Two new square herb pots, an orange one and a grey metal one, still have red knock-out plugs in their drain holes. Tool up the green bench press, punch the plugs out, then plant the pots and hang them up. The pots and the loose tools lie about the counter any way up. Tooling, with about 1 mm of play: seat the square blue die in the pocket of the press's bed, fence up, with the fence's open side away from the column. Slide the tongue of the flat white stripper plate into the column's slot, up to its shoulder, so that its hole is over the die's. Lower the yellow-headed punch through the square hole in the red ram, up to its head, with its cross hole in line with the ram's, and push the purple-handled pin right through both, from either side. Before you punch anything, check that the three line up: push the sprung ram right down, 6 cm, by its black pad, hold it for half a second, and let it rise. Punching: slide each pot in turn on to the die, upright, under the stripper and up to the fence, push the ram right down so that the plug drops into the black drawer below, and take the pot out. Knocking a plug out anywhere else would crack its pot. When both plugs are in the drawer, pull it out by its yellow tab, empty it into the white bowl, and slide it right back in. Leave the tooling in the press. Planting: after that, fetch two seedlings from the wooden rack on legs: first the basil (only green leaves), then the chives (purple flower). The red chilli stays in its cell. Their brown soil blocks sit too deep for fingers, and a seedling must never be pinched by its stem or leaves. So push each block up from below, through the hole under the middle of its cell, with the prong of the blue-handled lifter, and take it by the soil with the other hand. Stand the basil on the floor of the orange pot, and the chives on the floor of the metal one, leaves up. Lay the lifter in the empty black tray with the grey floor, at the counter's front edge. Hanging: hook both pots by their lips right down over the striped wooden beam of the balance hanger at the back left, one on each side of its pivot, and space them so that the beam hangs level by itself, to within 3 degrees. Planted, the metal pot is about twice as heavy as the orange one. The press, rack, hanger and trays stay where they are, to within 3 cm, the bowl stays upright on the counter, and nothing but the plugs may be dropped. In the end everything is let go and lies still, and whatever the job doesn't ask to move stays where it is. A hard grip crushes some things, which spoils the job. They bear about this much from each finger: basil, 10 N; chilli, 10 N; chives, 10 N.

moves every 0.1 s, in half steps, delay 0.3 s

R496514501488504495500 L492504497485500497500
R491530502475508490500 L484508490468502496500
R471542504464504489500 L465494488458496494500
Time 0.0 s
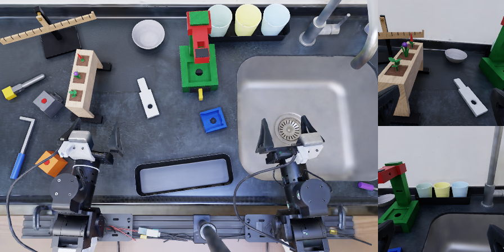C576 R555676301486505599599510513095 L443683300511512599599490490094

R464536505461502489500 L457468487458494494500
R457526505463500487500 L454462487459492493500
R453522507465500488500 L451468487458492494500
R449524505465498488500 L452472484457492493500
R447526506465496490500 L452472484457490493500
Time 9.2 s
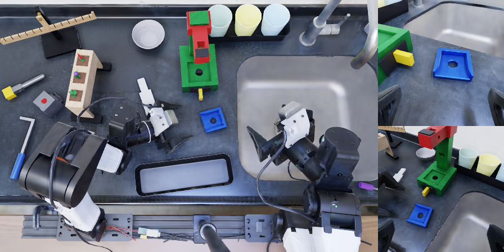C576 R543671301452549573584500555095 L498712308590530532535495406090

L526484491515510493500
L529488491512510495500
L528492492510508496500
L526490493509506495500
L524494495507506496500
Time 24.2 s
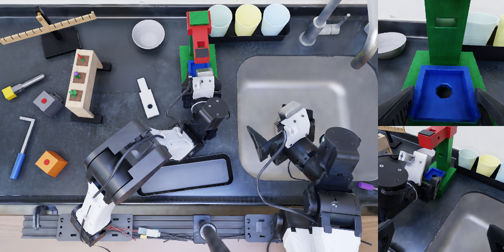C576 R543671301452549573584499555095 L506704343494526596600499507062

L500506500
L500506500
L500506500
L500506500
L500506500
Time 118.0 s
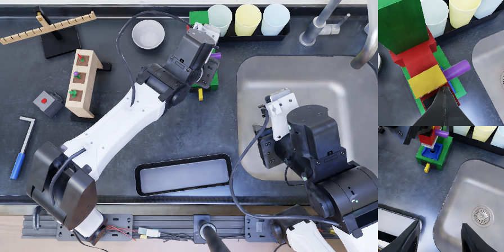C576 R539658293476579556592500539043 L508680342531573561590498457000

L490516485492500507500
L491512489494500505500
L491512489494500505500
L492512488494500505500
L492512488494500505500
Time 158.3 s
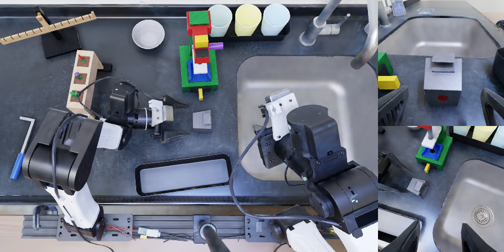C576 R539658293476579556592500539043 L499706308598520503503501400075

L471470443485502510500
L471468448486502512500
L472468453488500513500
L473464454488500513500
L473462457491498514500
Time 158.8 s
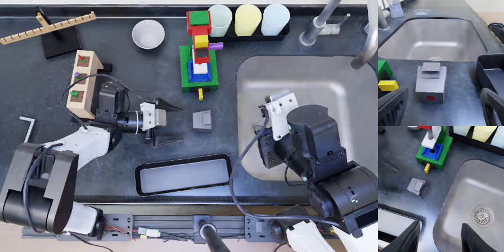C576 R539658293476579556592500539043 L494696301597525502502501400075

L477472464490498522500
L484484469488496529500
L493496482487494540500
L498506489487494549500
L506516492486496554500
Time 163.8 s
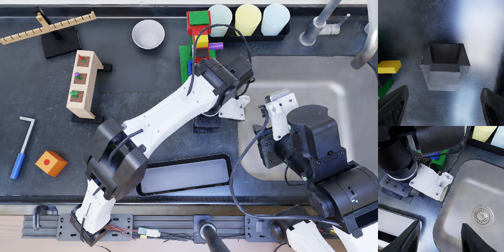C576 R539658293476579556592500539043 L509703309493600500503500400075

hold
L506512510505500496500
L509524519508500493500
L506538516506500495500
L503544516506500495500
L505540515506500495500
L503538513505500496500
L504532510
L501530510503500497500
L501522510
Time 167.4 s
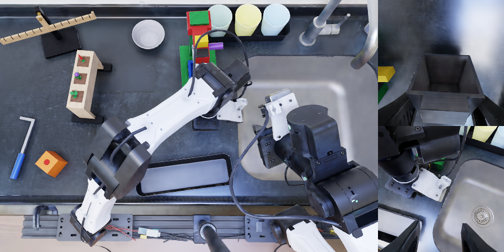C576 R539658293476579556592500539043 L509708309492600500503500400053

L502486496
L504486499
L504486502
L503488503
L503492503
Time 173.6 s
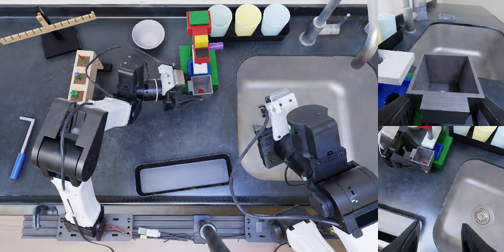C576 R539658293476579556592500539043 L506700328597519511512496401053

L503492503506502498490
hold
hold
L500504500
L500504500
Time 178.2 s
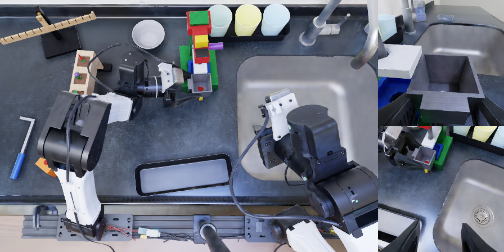C576 R539658293476579556592500539043 L506702331598517509510498400053

L501500502
L500500503
hold
hold
L500498500
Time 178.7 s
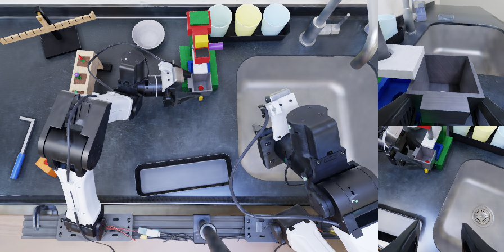C576 R539658293476579556592500539043 L506702332598517509510498400053

L500498503
hold
hold
L498500501
L500502503
hold
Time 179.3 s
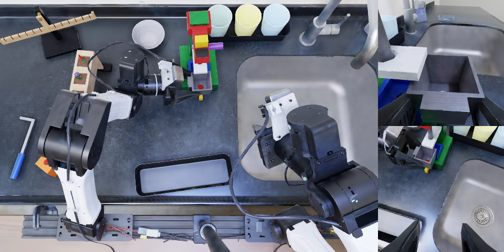C576 R539658293476579556592500539043 L506701332598517509509499400053

hold
hold
hold
L498504504497500500490
L498508507496502501490
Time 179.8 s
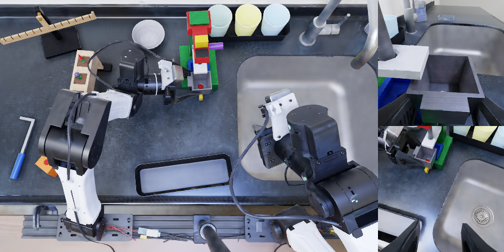C576 R539658293476579556592500539043 L506702333598517509509498400053

L499508517
L496506522
L495506525
L495506525
L497504527498498501490
L498504525
L499504517
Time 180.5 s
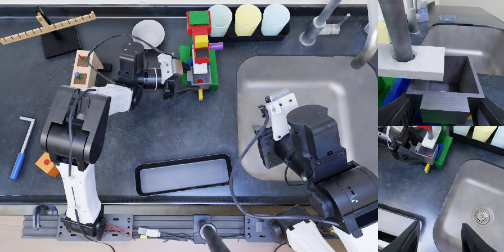C576 R539658293476579556592500539043 L505702337598517508508498400053

L499502517
L499502514500500500490
L497502515
L497502515
L499500514
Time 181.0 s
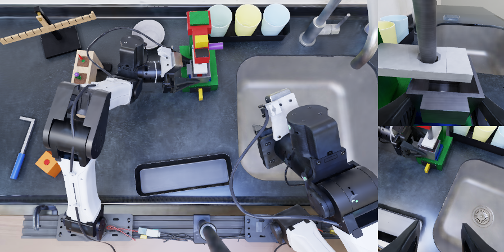C576 R539658293476579556592500539043 L505702342598517509509498400053

L501500513
L501502510
L500502506
L498504501
L497502503
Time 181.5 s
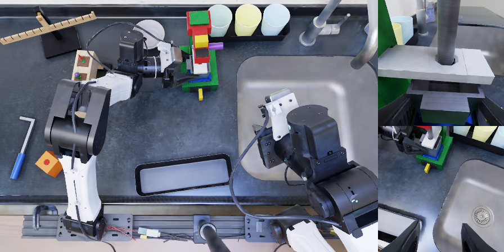C576 R539658293476579556592500539043 L505701345598517509509499400053

L497502503
hold
hold
hold
L500500500
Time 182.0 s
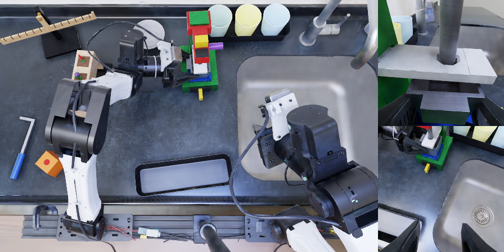C576 R539658293476579556592500539043 L505702346598517508508498400053

L503500497
L503500497500500500522
L503500497500500500522
L503500497500500500520
hold
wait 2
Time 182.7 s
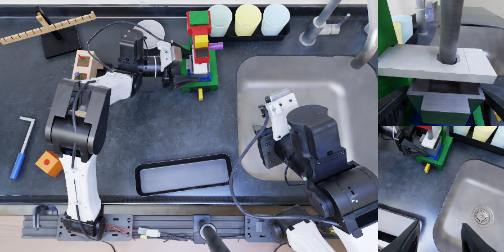C576 R539658293476579556592500539043 L505702346598517508508498400073

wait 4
L486494493
L474486485500502500500
L459484480
L446482478
L442468482500500500500
L446458483
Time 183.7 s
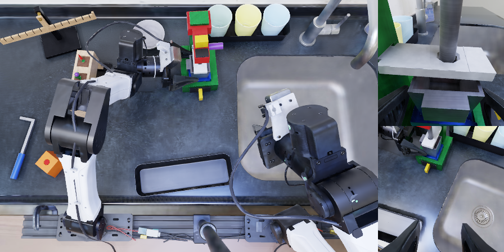C576 R539658293476579556592500539043 L503702345598517508508499400073

L459432493503488500500
L472414501504476502500
L489400496504468499506
L500392500509460498506
R487492525503502500488 L501414502507458496506
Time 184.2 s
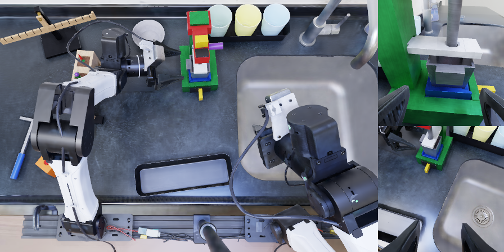C576 R539658293476579556592500539043 L493698345598517512513499401073

R474486552507502502488 L503438500507456496500
R467480569510504502493 L504458502507460496500
R459474584513506502487 L500470500505458496500
R453470586514504504487 L497468503506456495500
R452468582512504505493 L496464501509456495500
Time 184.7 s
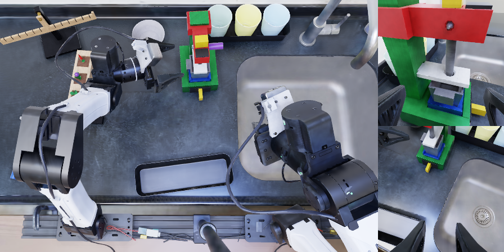C576 R537659296476581554591500541031 L492686343593517531532501405081

R452472584511504504489 L496462498509454495506
R449476584508504503489 L493462495509452495506
R450480580507504502495 L492464497509454495500
R450482580507504502494 L489464496510454494500
R450482583506504500494 L486466499510452494500
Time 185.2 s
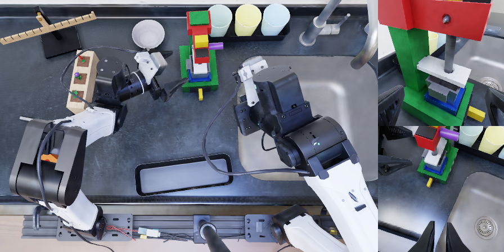C576 R528660310477582552591500541010 L493687339585518550551498414085

R452482579506502500500 L485466495509452495500
R450490580503502500500 L485462495510452494500
R451498577499502498500 L483460493510450494500
R459500565 L480462496509454492500
R457504561501502502500 L478466493509452492500
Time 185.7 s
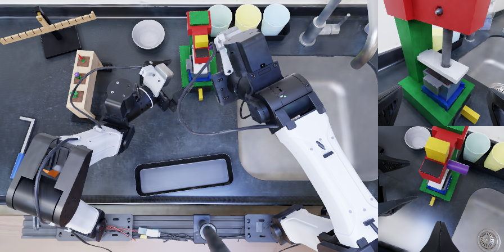C576 R517660326477583551591499542000 L494688335571519567569498428087

R458506558505500503500 L475466490509448492500
R467508544505500503500 L477466483509444492500
R475516529504500505500 L476464481511442491500
R486508515 L470466484509438492500
R488504510 L463472485508438493500
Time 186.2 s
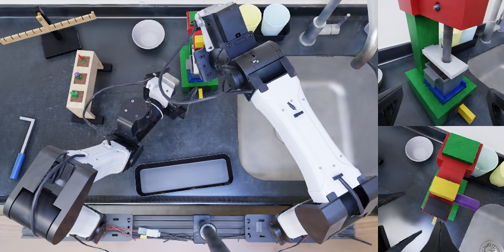C576 R509662337477584549590500543000 L495689331557520580581498442087

R492506507 L466478485505436496500
R493508504 L467486486502436499500
R493510504 L470490481502436499500
R493510504 L471488482502436499500
R494510502 L477494480505438496500
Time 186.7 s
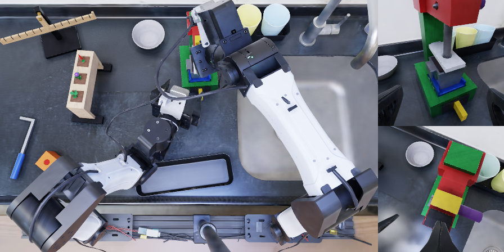C576 R508663339476583551590500543000 L497689325535520592593500464087

R496508501 L480508477503440497500
R496506501 L484522482503448497500
R497504500 L485524489503458497500
R498504501 L485520495505466496500
L486510496505474496500
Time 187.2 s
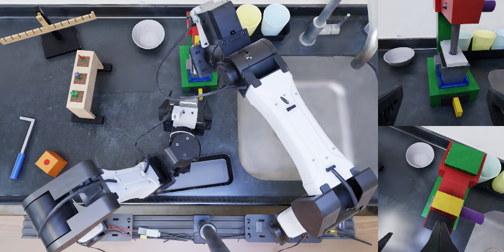C576 R507663339476582551590500543000 L499689320510518598600499490087

L489502502505480496500
L488496508506484495500
L489496512506486498500
L486498515504486499500
L484496519504486499500
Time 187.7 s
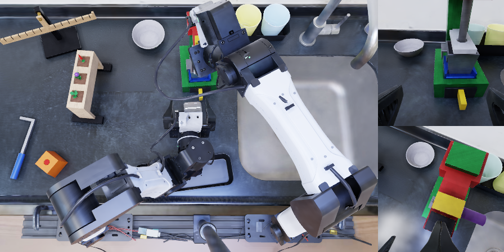C576 R507664339476582551590500543000 L499695319498519598600499502087

L486492515506486498500
L485490510504488499500
L487488506504488499500
L487488506506490498500
L487486506506490498500
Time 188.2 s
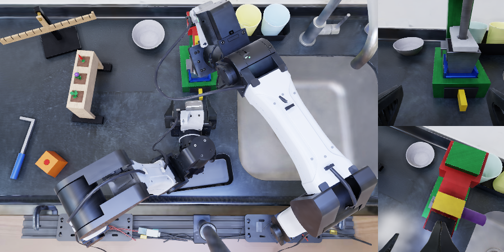C576 R507664339476582551590500543000 L499696321497519598600500503087

L487488506504488499500
L485490505504490499500
L490494504503492500500
L491498502
L496500501
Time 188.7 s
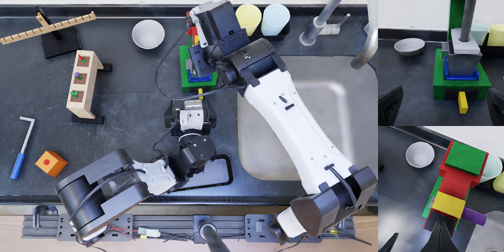C576 R507664339476582551590500543000 L499695321495518598600499505087

hold
hold
hold
hold
R495498504504500502500
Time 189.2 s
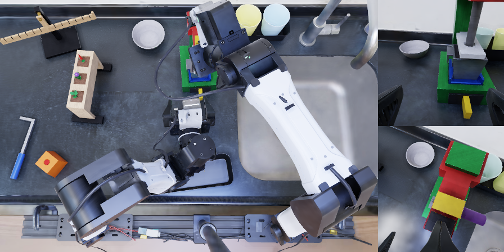C576 R507664339476582551590500543000 L497695322492517598600499508087

R492498509508500503500
R492502509508500503500
R493506504508500503500
R493506501508500503500
R494506500510500505500
R496508498510500505500
R499520490
R499536490500500500500
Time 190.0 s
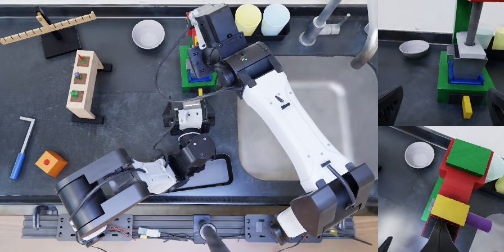C576 R506667341475581553590501543000 L497695322492517598600499508087

R501552489
R504570483489500494500
R507584481484500490500
R515598466473500484500
R522616452463498479500
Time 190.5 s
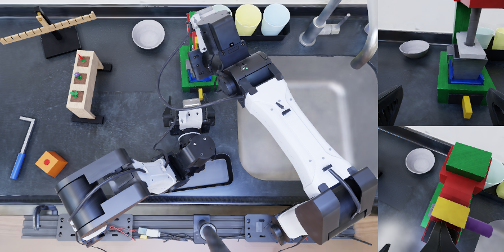C576 R506670341472577557590501543000 L497695322492517598600499508087

R530632440454498474500
R537648423445498471500
R535634427449498472500
R543644412444498469500
R543630412448498471500
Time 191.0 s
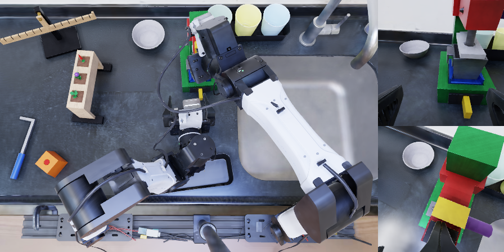C576 R506675341473579555590501543000 L497695322492517598600499508087

R544620414449498472500
R543612415449498472500
R542612414449498472500
R546618413449498472500
R546614413451498471500
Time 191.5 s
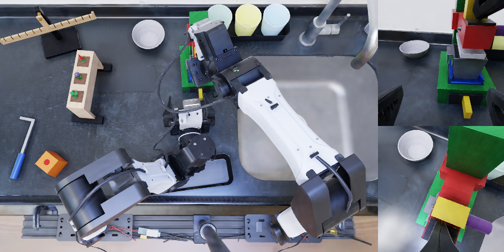C576 R506681341475582552590501543000 L497695322492517598600499508087

R546614413451498471500
R544610414449498472500
R544608414451498471500
R544608414451498471500
R544608414451498471500
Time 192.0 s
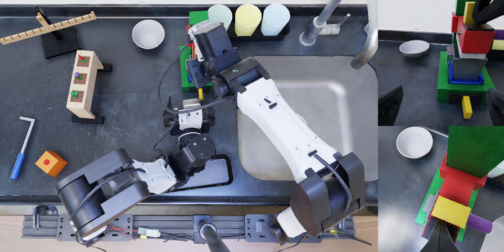C576 R506682341475582551590500543000 L497695322492517598600499508087

R544608414451498471500
R544610414449498472500
R544610414449498472500
R544608414451498471500
R544608414451498471500
R544610414449498472500
R544608414451498471500
R500500500500500500500
hold
R500504497
R505508493
R503510492
R503510492
R503510492
R503510492
R503510492
R503508492
R503508492
R503508492
R503508495
R502506496
R502506496
R502506496
R502506496
R502506496
R502506496
R502506496
R502506496
R506486489 L491496484502498496500
R510466481496500495500 L482492468503496492500
R513454478496500495500 L502506487502500499500
R513444478499500496500 L522516510497504505500
R510450481 L532512522497504505500
R508444482500500497500 L541508544
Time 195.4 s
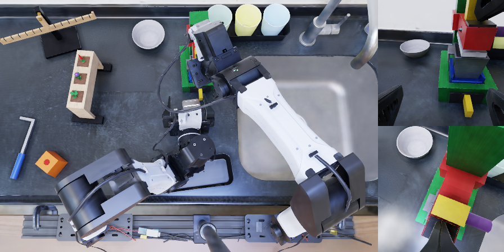C576 R507681340476583550590500543000 L497696321492518598600500508087

R507438486 L539504557498502504500
R505440490502500499500 L529506554
R506430495 L516510549498500504500
R506420500507502502500 L505512543498500504500
R518412490511500504500 L502512530
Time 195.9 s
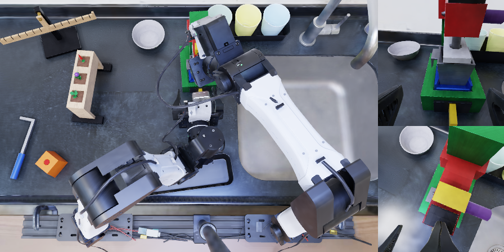C576 R508675337478586547590500543000 L504696328493517598600498508087

R528408478517500507500 L500508516
R527420479518500508500 L504504502
R532412467522498513500 L506504498
R538414459523498514500 L506504498
R541424456522498513500 L506504498
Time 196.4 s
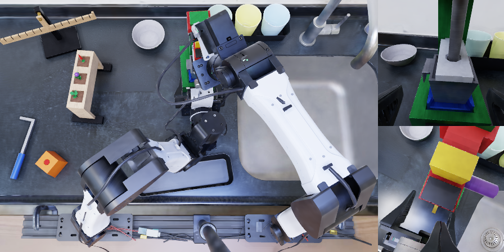C576 R511670331482590539590499543000 L504697336491517598600498509087

R543428452522498513500 L503504497
R543434452522498513500 L502504499
R545442451522498513500
R545448448523498512500
R542452445523498512500
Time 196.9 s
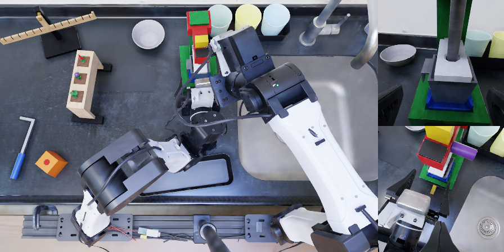C576 R520664319481589541590500543000 L504697336492517598600498509087

R541456446523498512500
R537462452523498512500
R531466460523498512500
R525470468522498510500
R517468477523498509500
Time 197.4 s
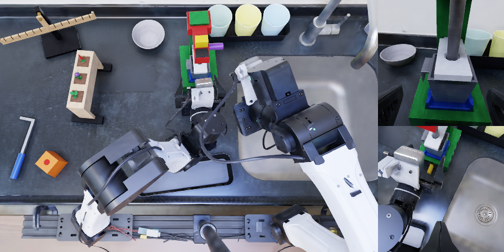C576 R531662305480589542591500542000 L504697336492517598600499509087

R511468488523498509500
R509466495525500510500
R508464501526500512500
R508462503528500510500
R507462505528500510500
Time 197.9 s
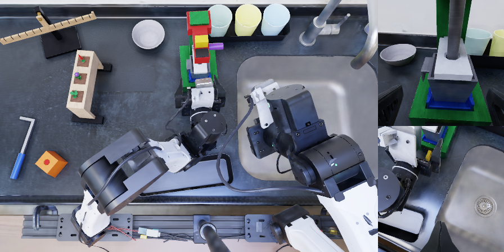C576 R536663295480588543591501541000 L504697336492517598600499509087

R504462505528500510500
R504462505528500510500
R504462507528502510500
R501460513526500509500
R499462520523500509500
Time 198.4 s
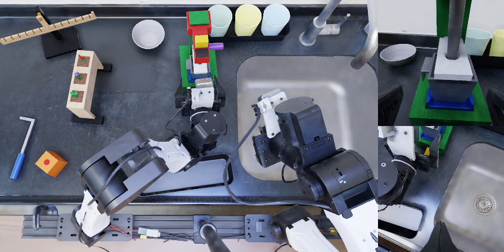C576 R539664291480587545592501540000 L504697336492517598600499509087

R497462521523500509500
R496462522523500509500
R494462521523500509500
R494464521522500507500
R493468522519500507500
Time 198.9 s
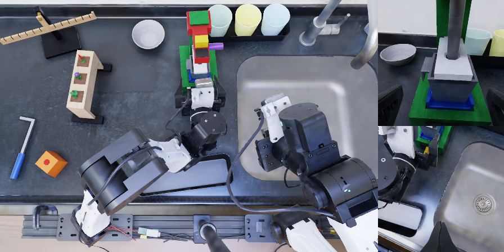C576 R540663290479586546592501540000 L504697336492517598600499509087

R493476525517500507500
R493480522512500505500
R493486517510500502500
R494492508
R497496503
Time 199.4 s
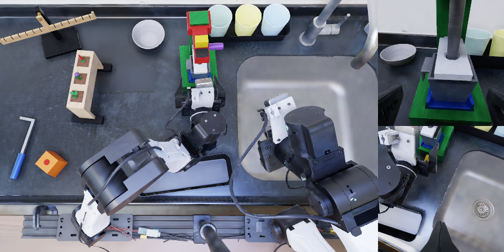C576 R540660291477582552592500540000 L504697336492517598600499509087

hold
hold
hold
hold
hold
